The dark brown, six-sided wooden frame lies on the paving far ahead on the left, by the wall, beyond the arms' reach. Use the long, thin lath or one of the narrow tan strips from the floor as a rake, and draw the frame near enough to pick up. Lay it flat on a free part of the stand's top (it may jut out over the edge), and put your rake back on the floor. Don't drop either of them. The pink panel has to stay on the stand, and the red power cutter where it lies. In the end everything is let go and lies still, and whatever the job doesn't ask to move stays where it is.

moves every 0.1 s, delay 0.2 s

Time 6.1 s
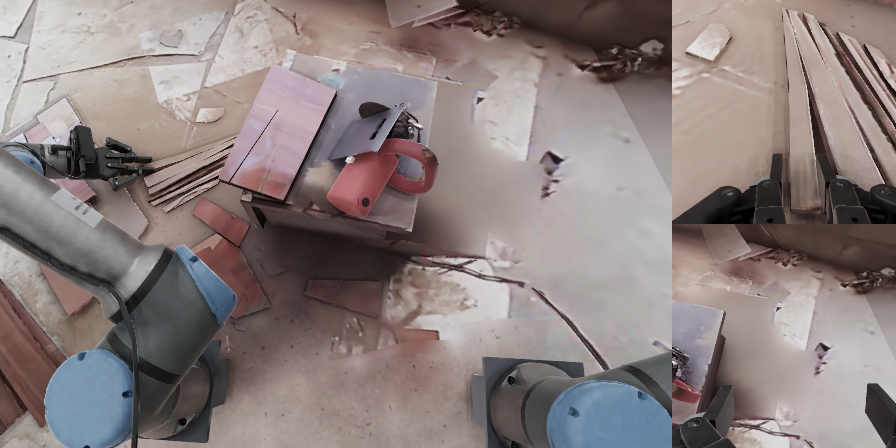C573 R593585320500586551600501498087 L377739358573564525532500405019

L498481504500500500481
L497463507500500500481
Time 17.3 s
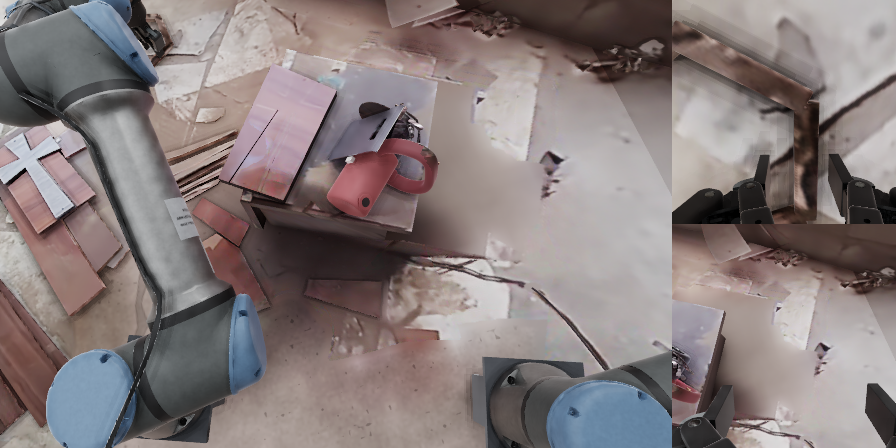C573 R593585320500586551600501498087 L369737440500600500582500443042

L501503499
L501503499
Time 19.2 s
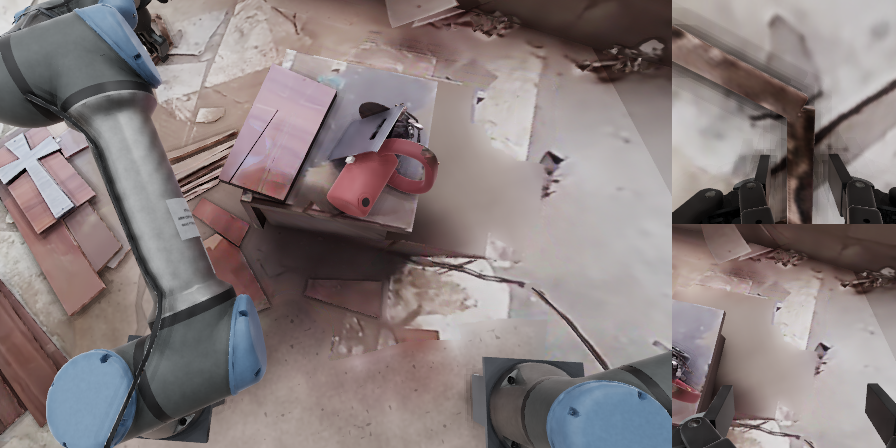C573 R593585320500586551600501498087 L370741439500600500582500443024

L501485500500500500481
L502471500500500500481
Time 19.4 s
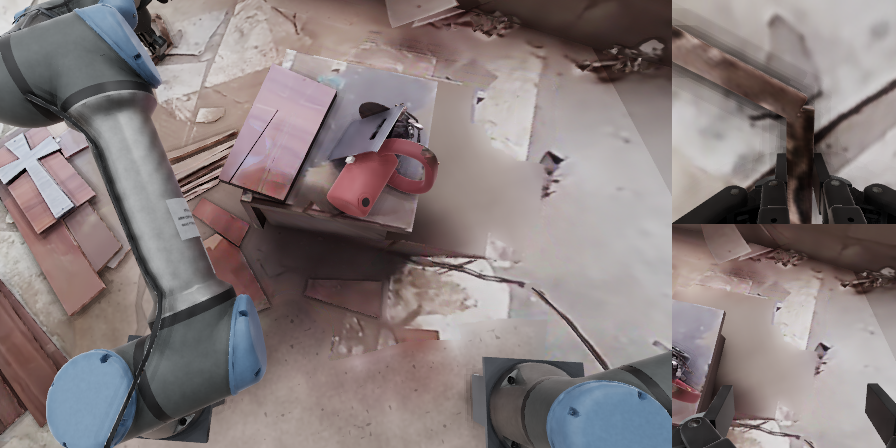C573 R593585320500586551600501498087 L370741439500600500582500443018

L512453498500500500481
L522445496
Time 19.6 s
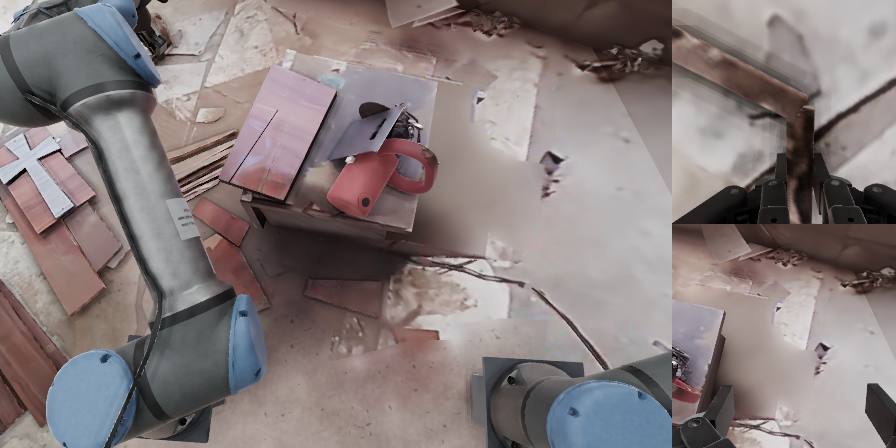C573 R593585320500586551600501498087 L371737439500600499582499443018

L542446490500502500490
L555452486500503500490
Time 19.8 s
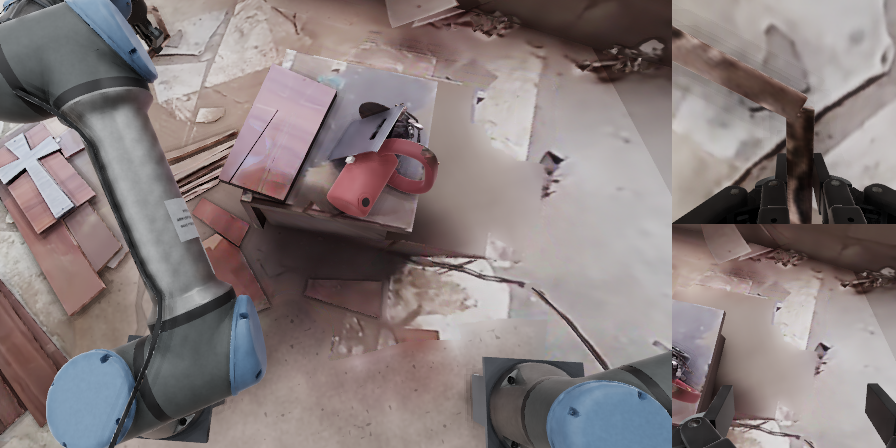C573 R593585320500586551600501498087 L374728438500600499582499443018

L566458483501504500490
L567459484501503500490
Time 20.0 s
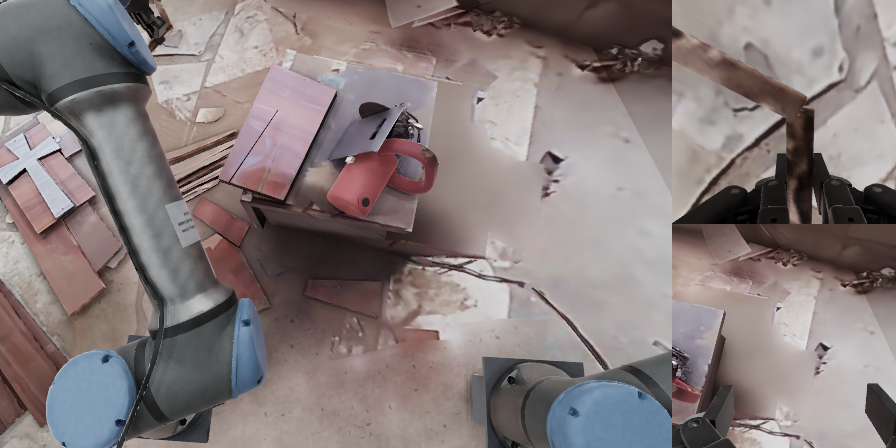C573 R593585320500586551600501498087 L384719436500600499581499442018

L568460484501503500490
L568460484500503500490
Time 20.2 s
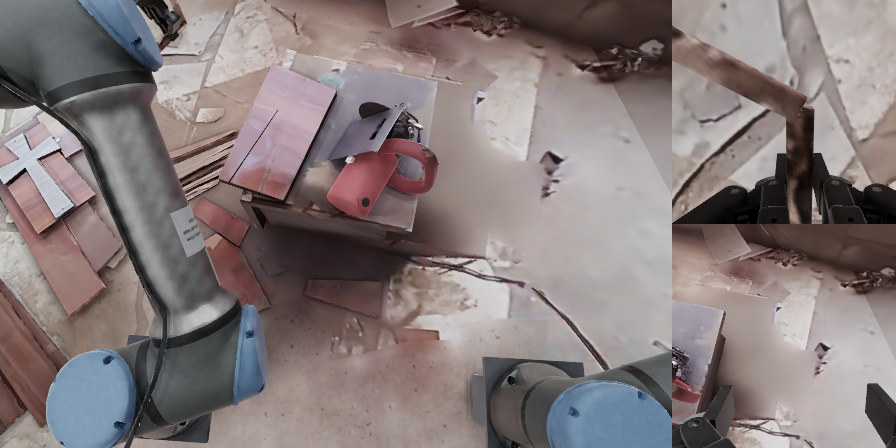C573 R593585320500586551600501498087 L396712432500600500580499440018

L568460483500503500490
L568460483500503500490
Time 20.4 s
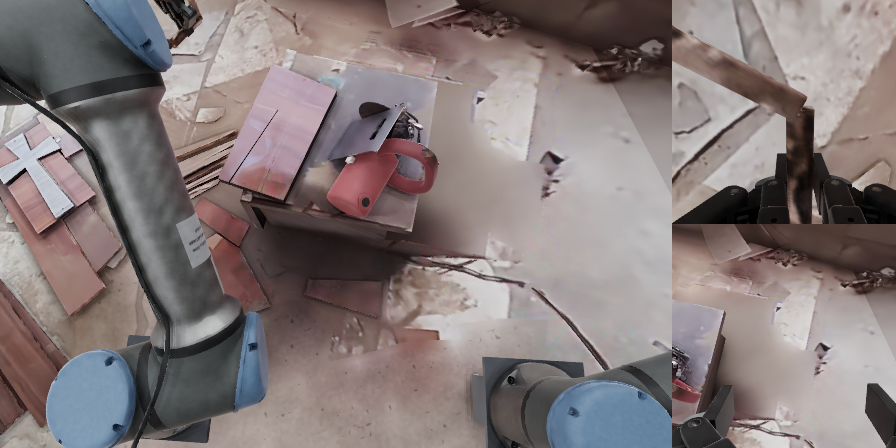C573 R593585320500586551600501498087 L408706430500600500579499439018

L568461482501503500490
L569461482501503500490
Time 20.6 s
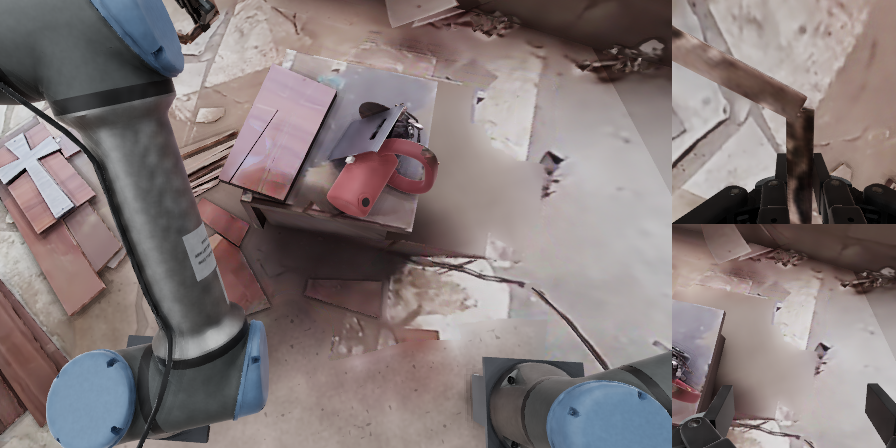C573 R593585320500586551600501498087 L421699427500600499578499437018

L570464480501503500490
L570467478500503500490
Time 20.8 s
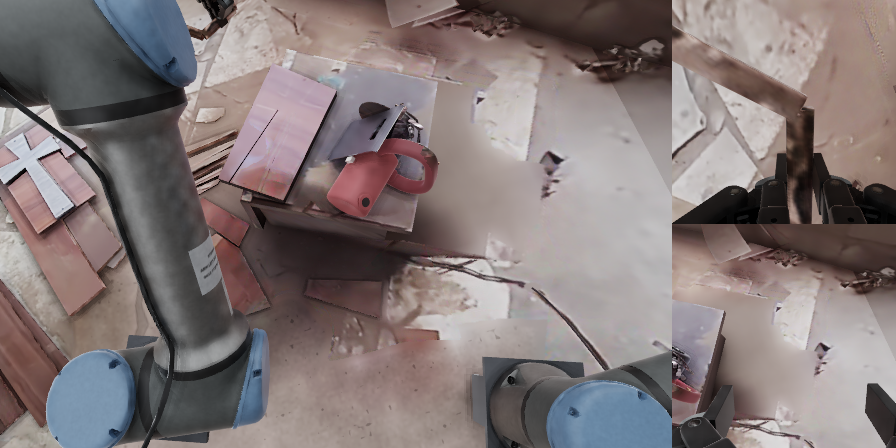C573 R593585320500586551600501498087 L433692423500600500576500436018

L571473474
L571476472500503500490
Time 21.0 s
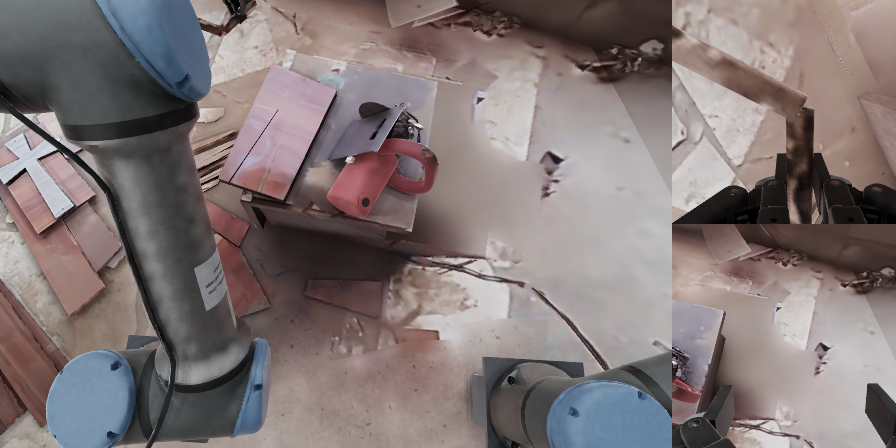C573 R593585320500586551600501498087 L446687420500600500575500434018

L571482468
L570485466500503500490
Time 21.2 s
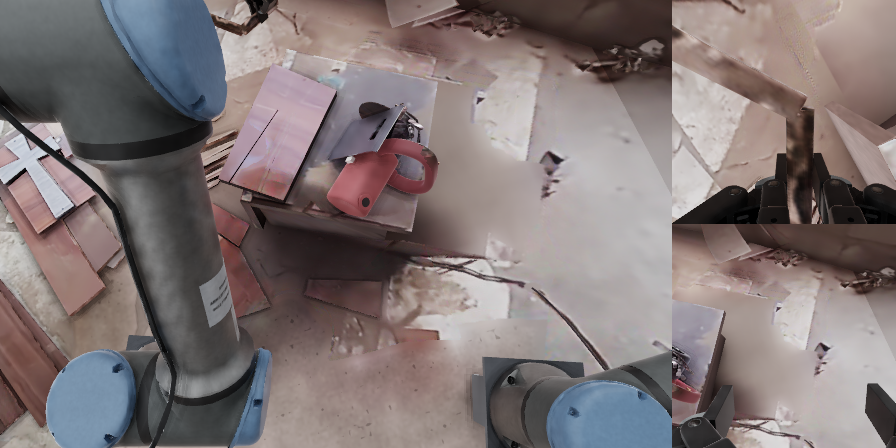C573 R593585320500586551600501498087 L459682415500600500574499433018

L570492463
L569495462501502500490
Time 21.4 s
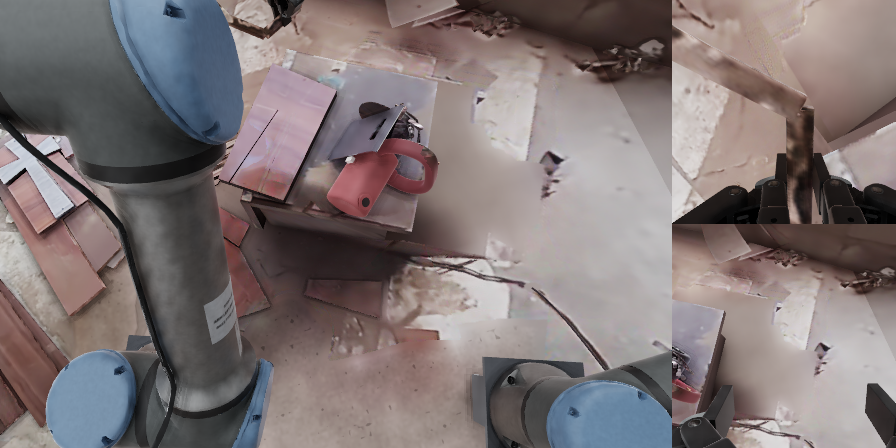C573 R593585320500586551600501498087 L472680409500600499573499432018

L569499460501502500490
L568499460
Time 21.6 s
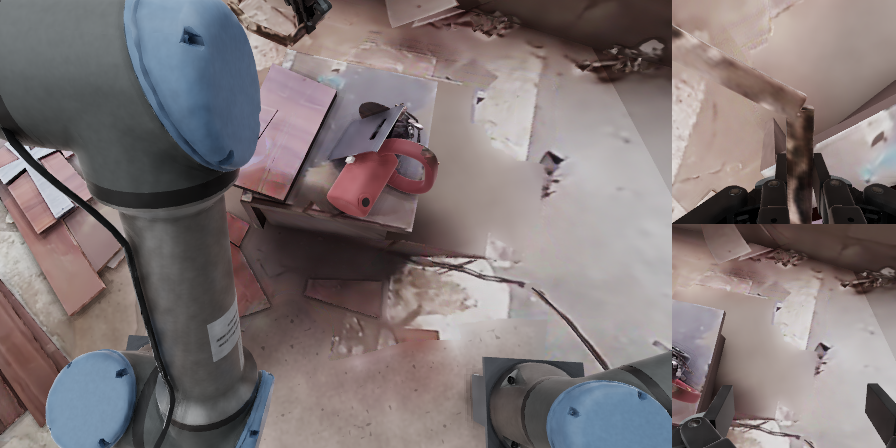C573 R593585320500586551600501498087 L485680402500600499573499431018

L568500460500502500490
L568500459
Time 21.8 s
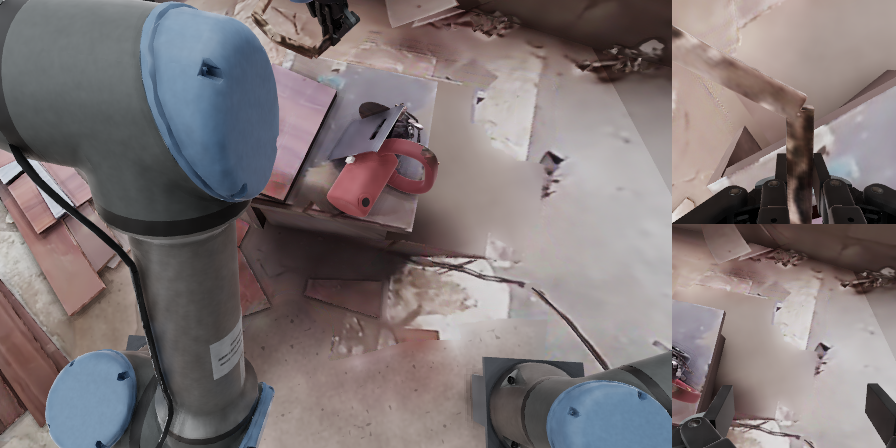C573 R593585320500586551600501498087 L497680395500600500571500430018

L565502460500502500490
L562504461
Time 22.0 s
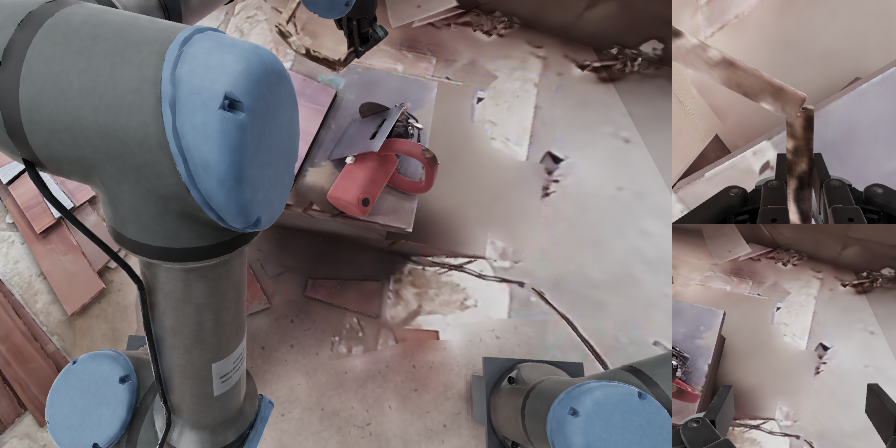C573 R593585320500586551600501498087 L509680387500600499571499429018

L553509464
L548514465
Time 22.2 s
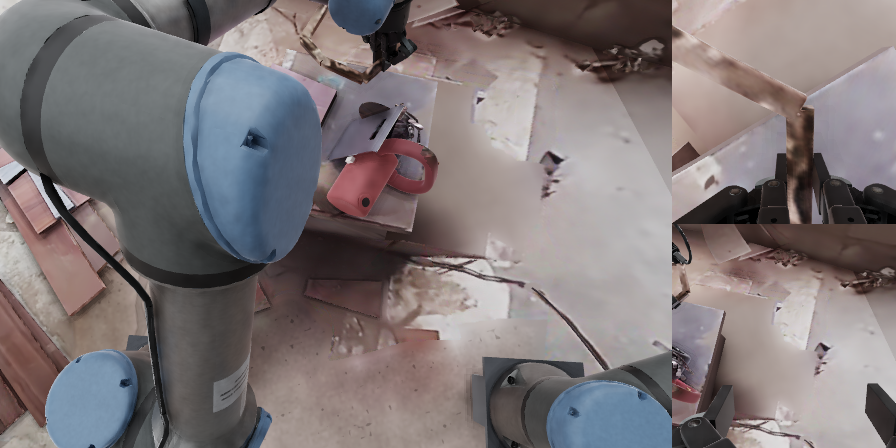C573 R593585320500586551600501498087 L521680380500600500570500429018

L536520471
L528523477
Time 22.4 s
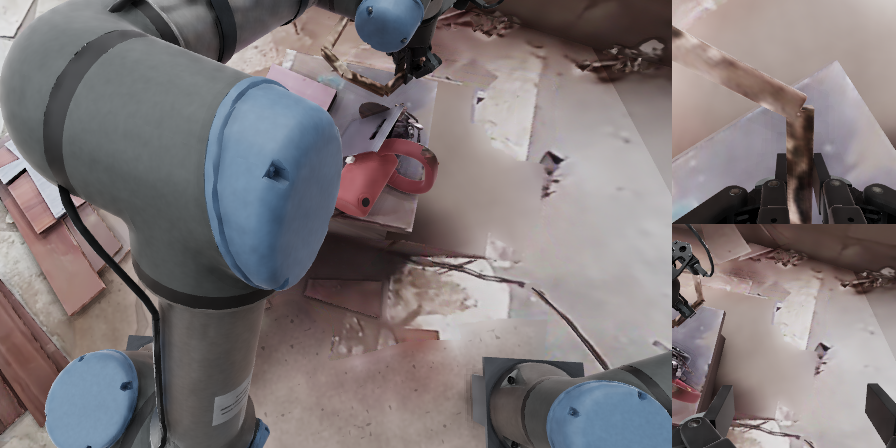C573 R593585320500586551600501498087 L530683374500600500570500429018

L514522488
L506518495
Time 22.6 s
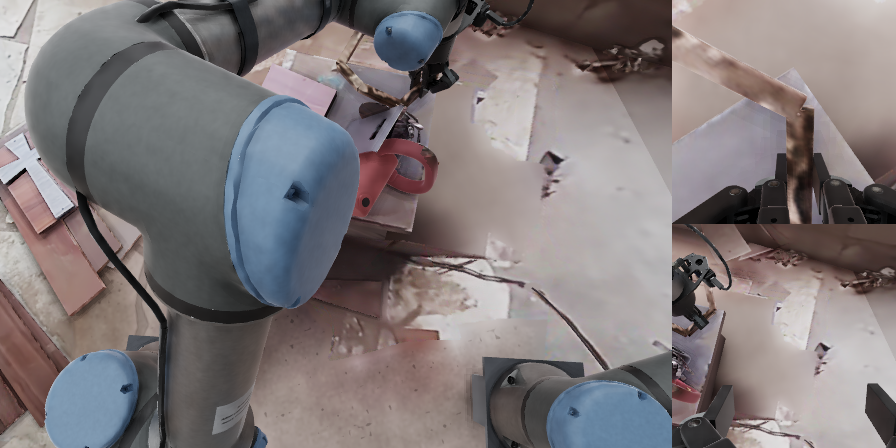C573 R593585320500586551600501498087 L536687369500600500570500429018

L500510500
L499505500
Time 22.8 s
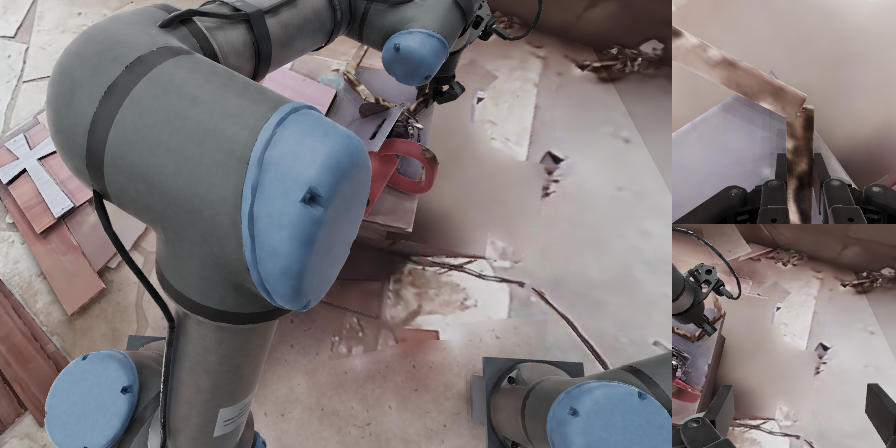C573 R593585320500586551600501498087 L537690368500600500570500429018

hold
hold
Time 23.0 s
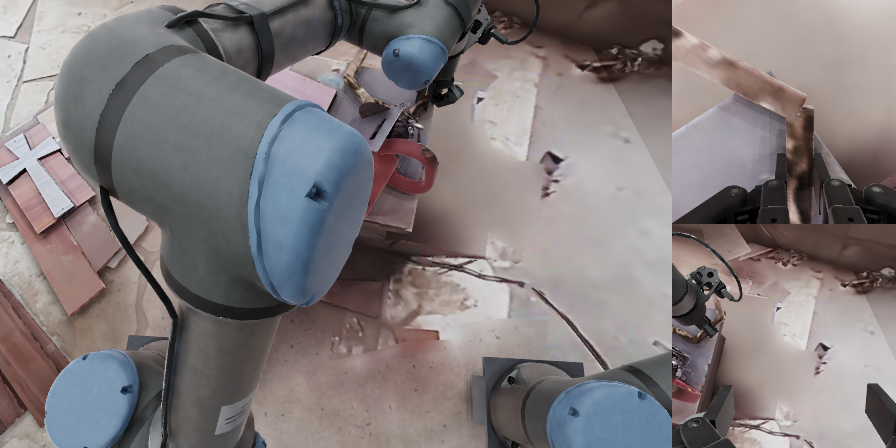C573 R593585320500586551600501498087 L537691368500600500570500429018

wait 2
L500500500
L501501500
L501502499
L501502498
L502502498
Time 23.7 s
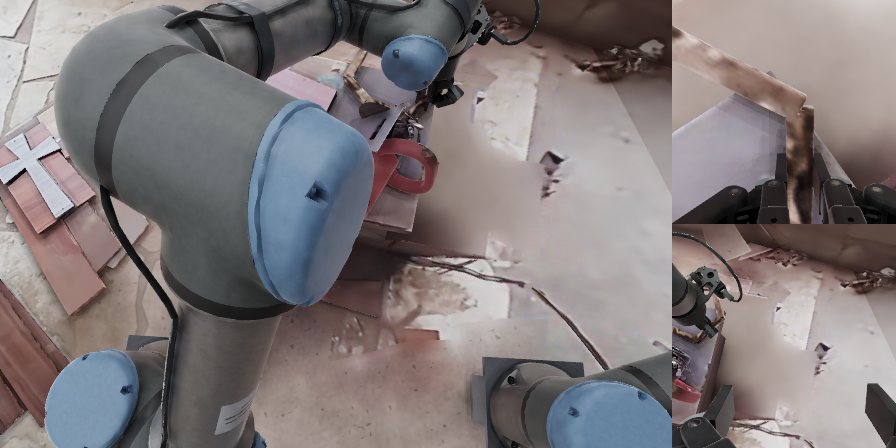C573 R593585320500586551600501498087 L537692368500600499570499429018

L502501498
L502502499
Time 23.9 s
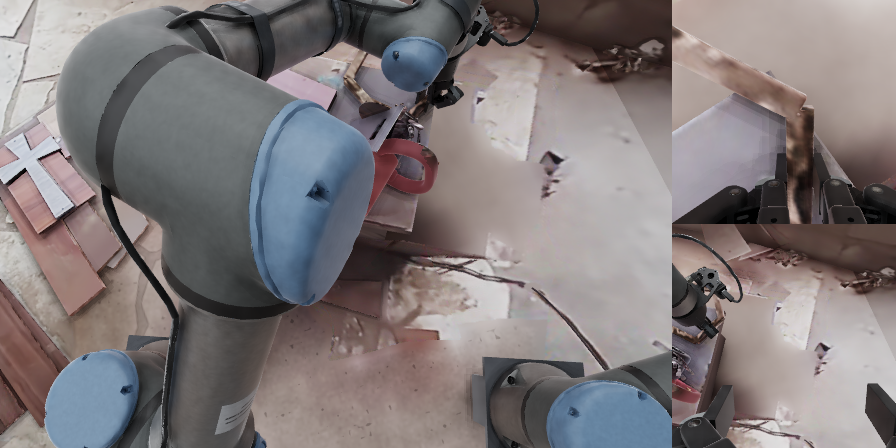C573 R593585320500586551600501498087 L537692368500600500570499429018

L501502500
L501503500
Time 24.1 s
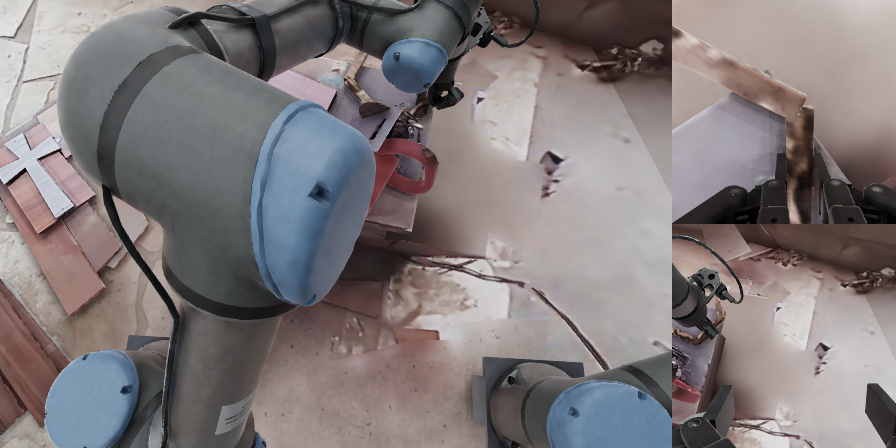C573 R593585320500586551600501498087 L537692367500600500570500429018

L500503499
L500503499
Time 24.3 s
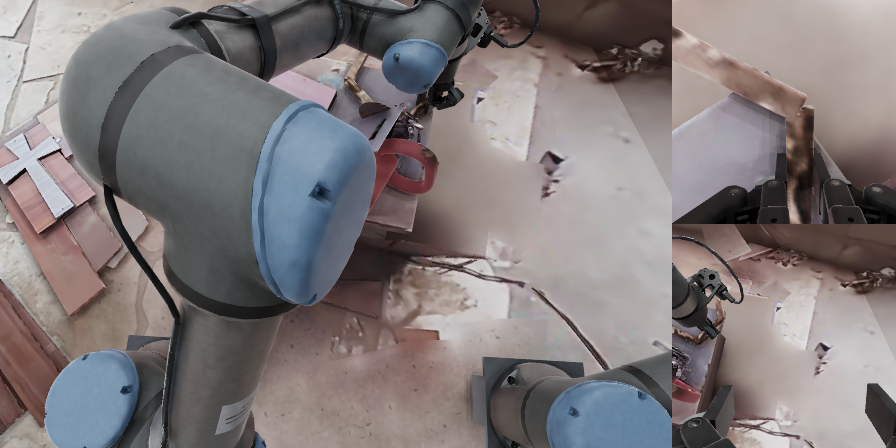C573 R593585320500586551600501498087 L538693367500600500570500429018

L500500500
hold
